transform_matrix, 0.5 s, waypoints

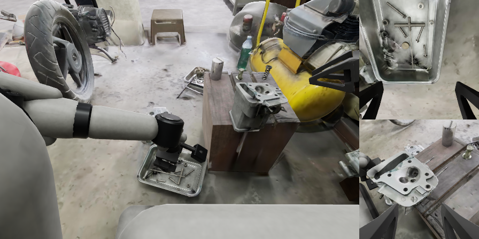R 425 -257 485, 44 71 -55, 78 -60 -15, 49. L 379 98 190, 6 10 -99, -96 28 -3, 86. Base. Camera 66 61 723, 68 1 -73, 1 -100 -1
right matrix: 0.438 0.785 0.438 0.425 0.368 -0.602 0.709 -0.257 0.820 -0.149 -0.553 0.485; gripper: 0.049
left matrix: -0.278 -0.959 0.058 0.379 -0.954 0.283 0.100 0.098 -0.112 -0.027 -0.993 0.190; gripper: 0.086
base: 0.000 0.000 0.000

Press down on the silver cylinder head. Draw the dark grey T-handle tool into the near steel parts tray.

right matrix: 0.439 0.785 0.438 0.425 0.368 -0.602 0.709 -0.257 0.820 -0.150 -0.553 0.485; gripper: 0.050
left matrix: -0.277 -0.960 0.043 0.374 -0.954 0.280 0.103 0.100 -0.111 -0.012 -0.994 0.193; gripper: 0.087
